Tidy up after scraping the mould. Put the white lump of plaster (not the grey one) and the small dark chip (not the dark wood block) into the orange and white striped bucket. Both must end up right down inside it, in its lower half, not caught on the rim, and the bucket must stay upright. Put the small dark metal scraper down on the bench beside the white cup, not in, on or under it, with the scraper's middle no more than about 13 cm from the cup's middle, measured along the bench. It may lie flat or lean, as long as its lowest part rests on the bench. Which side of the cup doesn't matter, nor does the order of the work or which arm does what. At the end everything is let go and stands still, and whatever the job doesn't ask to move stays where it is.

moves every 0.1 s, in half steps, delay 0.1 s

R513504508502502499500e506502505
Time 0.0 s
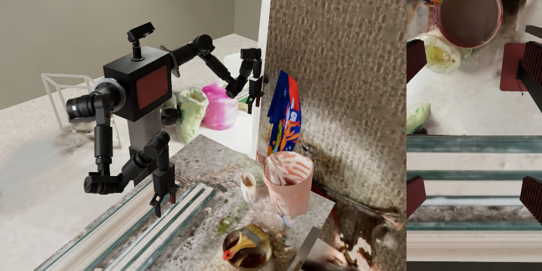C534 R462792532498600498444498417087e411759537 L576790731500600501443501418087e559762773

R547520533509510499500e527506523 L503500505
R588536566515518497500e554508543 L502500506
R622548601516520499500e574506563
R642554631516522502500e590500579
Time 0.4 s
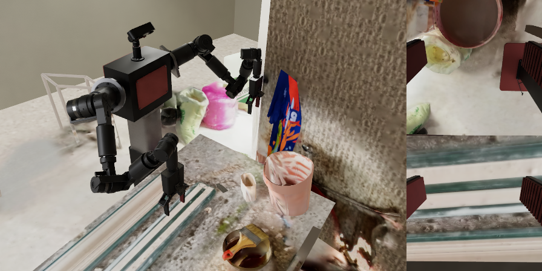C534 R475796540500600504435503424087e418759543 L576790731500600501443501418086e559762773

R650554657512520504500e599490592
R644548673503518505500e600478601
R630540673496514505500e594468603
R607530662489508502500e581462598
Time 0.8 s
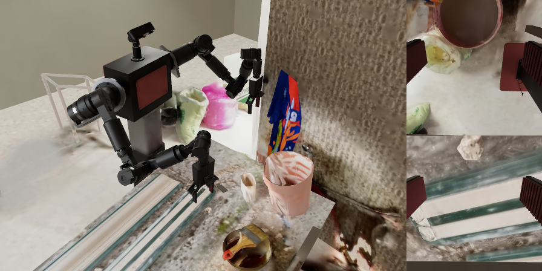C534 R505807571499600510421505438087e437757561 L576790731500600501443501418086e559762773

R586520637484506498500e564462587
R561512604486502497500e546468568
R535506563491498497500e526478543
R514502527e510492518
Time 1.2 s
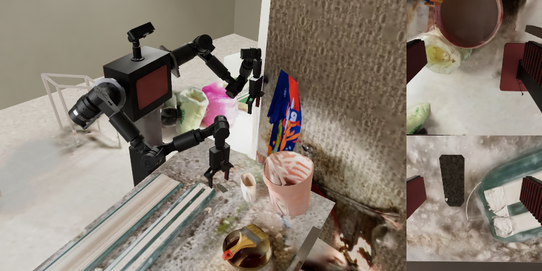C534 R521811596500600501418501442087e449751576 L576790731500600501443501418086e559762773

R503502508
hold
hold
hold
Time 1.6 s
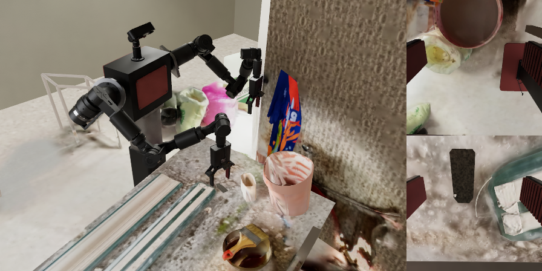C534 R522811598500600500419500442087e450750578 L576790731500600501443501418086e559762773

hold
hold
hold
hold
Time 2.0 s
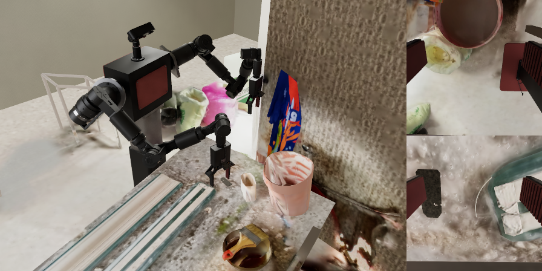C534 R522812598500600500419500442087e450750578 L576790731500600501443501418086e559762773

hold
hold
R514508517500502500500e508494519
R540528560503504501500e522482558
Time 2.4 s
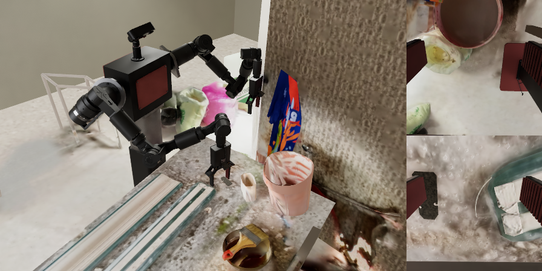C534 R522812598500600500418500442087e450749580 L576790731500600501443501418086e559762773

R551542596e530474586
R534536586500500500500e522476575
R511516545e510488537
R502502513
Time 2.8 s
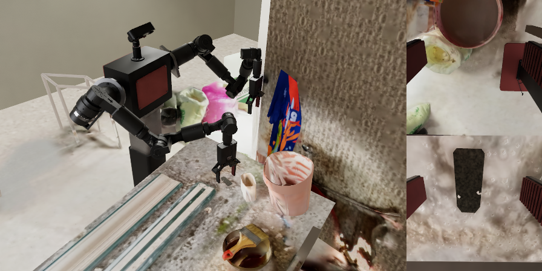C534 R530819613500600501418501443087e454746592 L576790731500600501443501418086e559762773

hold
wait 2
R500502500500500500495
R500502500500500500495
R500502500500500500491
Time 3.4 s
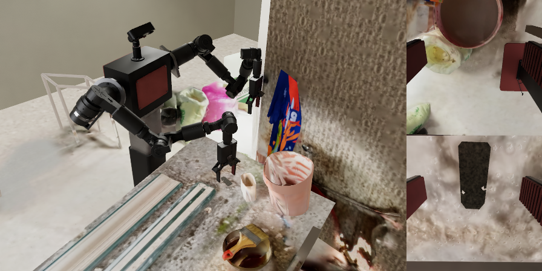C534 R530819614501600501418501443085e454746593 L576790731500600501443501418086e559762774

R500500500500500500491
R500502500500500500491
R500502500500500500491
R500502500500500500491e504490488
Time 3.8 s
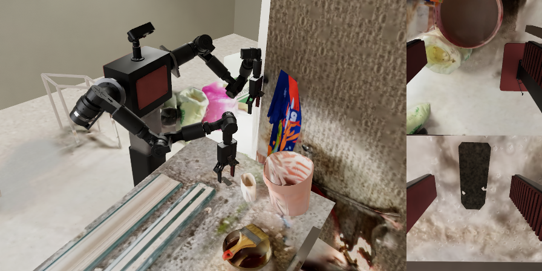C534 R530819614501600501418501443071e454746593 L576790731500600501443501418086e559762774

R502500499500500500491e505490487
R502500496498498501491
R500502500500500500491
R499502503500500500491
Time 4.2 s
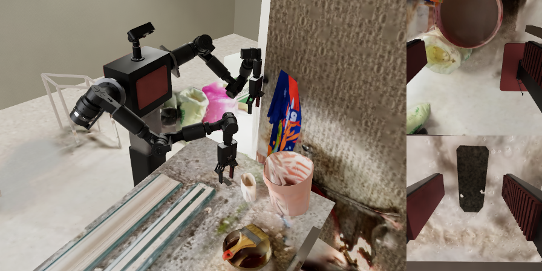C534 R530819613500600500418500443056e455745591 L576790731500600501443501418086e559762774

R500504500500500500491
R500506500500500500491
R500506500500500500494
R500506500e502494489
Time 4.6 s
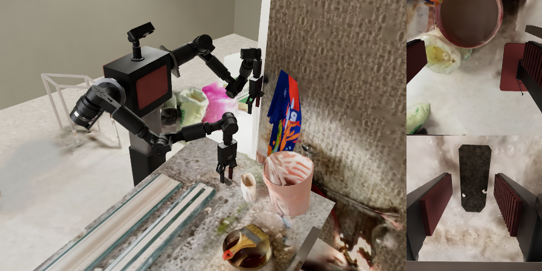C534 R531820614501600500418501443042e455745591 L576790731500600501443501418086e559762774

R499506498e504492488
R501504497
R500504500
R500500500
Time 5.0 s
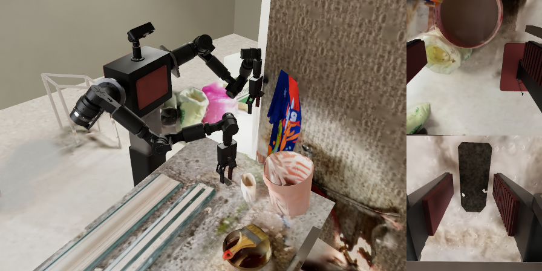C534 R530821614500600501418501443041e455744590 L576790731500600501443501418086e559762774

hold
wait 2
R500500500500500500495
R500500500500500500495
R500500500500500500491
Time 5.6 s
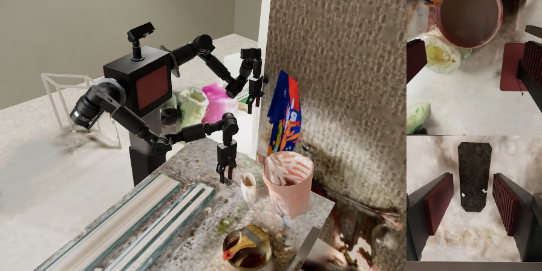C534 R530820614500600500418500443039e455744590 L576790731500600501443501418086e559762774

R500500500500500500494
R503500501500500500491
R500502500500500500492
R500498500500500500494
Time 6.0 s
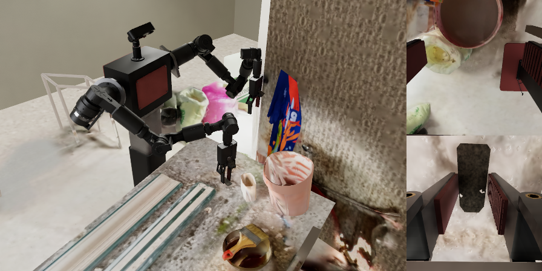C534 R530820614500600500417500444029e455744590 L576790731500600501443501418086e559762774

R500500500500500500495
R500500500500500500495
R500498500500500500495
R500500500500500500506
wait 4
R500486500
R500472500
R512444489
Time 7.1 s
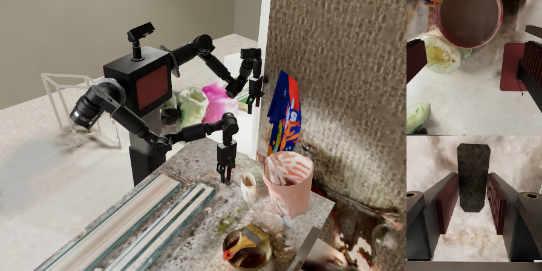C534 R530819614500600500418500443029e455743590 L576790731500600501443501418086e559762774

R524422482
R517448486
R507484496
hold
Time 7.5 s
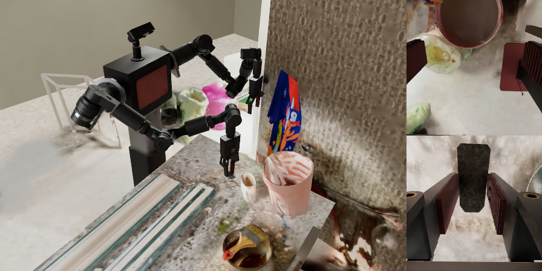C534 R533808611501600500417501444028e459737589 L576790731500600501443501418086e559762774

hold
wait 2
R499524477500488500500e493510476
R494566434500470500500e481518436
R489576420498470501500e478520428
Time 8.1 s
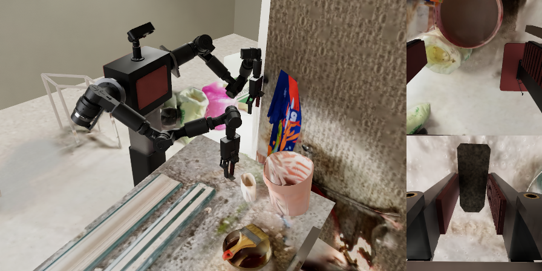C534 R533811609501600501423501437028e458738586 L576790731500600501443501418086e559762774

R490540453498488501500e486510461
R495510486
hold
hold
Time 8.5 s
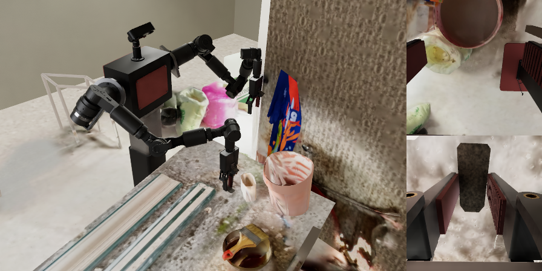C534 R532819599500600499428500430028e455740578 L576790731500600501443501418086e559762774

hold
R500502500
R500504500
R500504500
R500504500
R500506500
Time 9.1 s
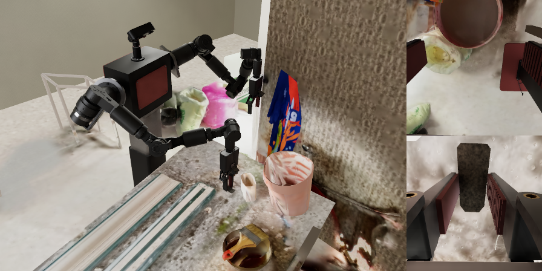C534 R532819599500600499428500430028e455740578 L576790731500600501443501418086e559762774

R500506500
R500506500
R500504500
R500504500
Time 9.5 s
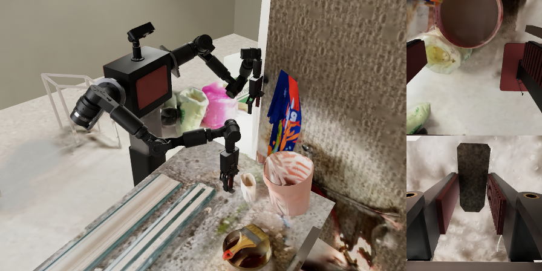C534 R532820599500600500428500430028e455740578 L576790731500600501443501418086e559762774

R500506500
R500500500
R500500500
R499500498
R499498498
hold
R498500501500500500516
R498500501500500500516
R500500500500500500513
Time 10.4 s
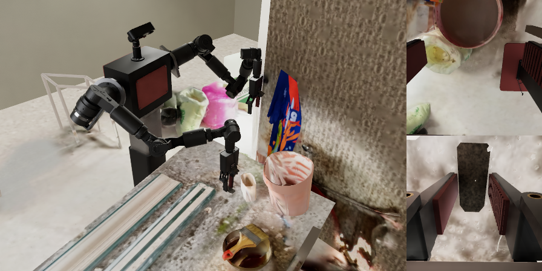C534 R532820599500600500428500430036e455740578 L576790731500600501443501418086e559762774

hold
hold
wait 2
R500486500
R500470500
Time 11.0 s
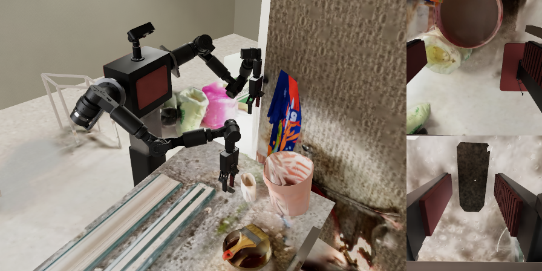C534 R532820599500600500428500430043e455740578 L576790731500600501443501418086e559762774

R486444505
R473424511
R485452506
R498486501
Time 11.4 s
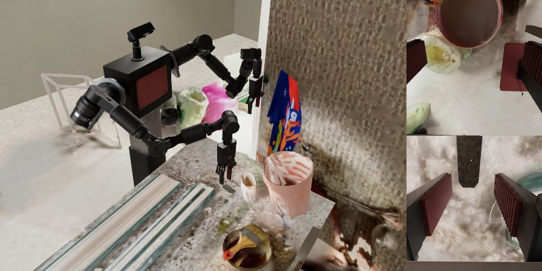C534 R528809601500600500429500430043e455739576 L576790731500600501443501418086e559762774

hold
hold
R497502488500496500500e496502491
R490508456502488499500e483510461
R475514418503478498500e467518426
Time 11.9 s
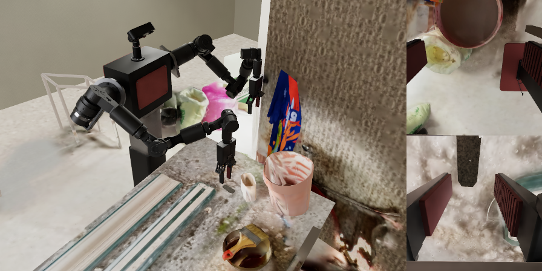C534 R528808599500600500431501428043e454739573 L576790731500600501443501418086e559762774

R458518388502468499500e447520401
R442520375499462498500e435516390
R430518376497460499500e425510389
R422516389497462502500e425504401
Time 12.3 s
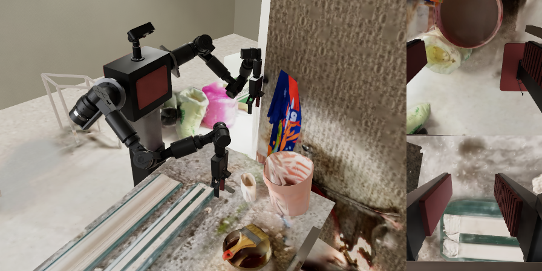C534 R518811578502600502453502412043e444742555 L576790731500600501443501418086e559762774

R431510412497470502500e436498423
R455506448498482501500e459496453
R480504477498494501500e482498481
R496502493
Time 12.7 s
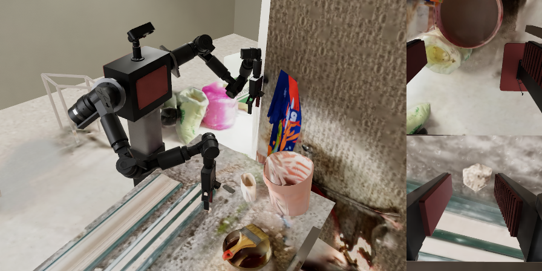C534 R507813562500600500470500405043e433743541 L576790731500600501443501418086e559762774

hold
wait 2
R503512501e499506503
R506536501e497516509
R506542501e498518511
